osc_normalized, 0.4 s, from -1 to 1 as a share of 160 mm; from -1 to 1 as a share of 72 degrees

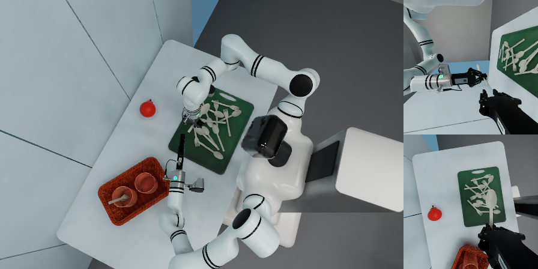R 308 -74 261, 0 0 -100, -98 20 0, 9. L 326 3 268, 32 -95 -8, 2 9 -100, 28. Camera 138 242 1312, 11 -26 -96, -92 -39 0

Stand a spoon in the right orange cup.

[0.000, 0.000, 0.000, 0.000, 0.000, 0.000, 1.00, -0.029, -0.136, -0.017, 0.000, 0.000, 0.000, 0.10]
